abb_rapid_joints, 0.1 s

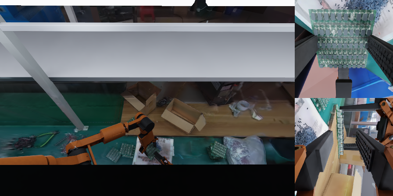R joints 97 -76 -145 -50 18 -31 -87, 304 -61 150, 72 64 -26, 20 17 96, 34. L joints -110 -111 147 -45 -23 71 -94, 343 -23 131, -20 -19 -96, 67 -74 0, 69. Torso joints 256. Base. Camera 56 1 1055, 61 0 -79, 0 -100 0
T_ROB_R: MoveAbsJ [97.5,-75.6,-145.1,-49.8,17.7,-30.6,-87.5], vmax, fine, tool0;
T_ROB_R: g_MoveTo 34.5;
T_ROB_L: MoveAbsJ [-109.9,-111.2,146.9,-45.2,-22.7,71.4,-94.3], vmax, fine, tool0;
T_ROB_L: g_MoveTo 69.0;
Set_torso [256.5];
Set_base [0.0,0.0,0.0];

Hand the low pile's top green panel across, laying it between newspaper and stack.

T_ROB_R: MoveAbsJ [97.8,-76.0,-145.1,-49.4,17.7,-30.6,-87.5], vmax, fine, tool0;
T_ROB_R: g_MoveTo 36.3;
T_ROB_L: g_MoveTo 58.5;
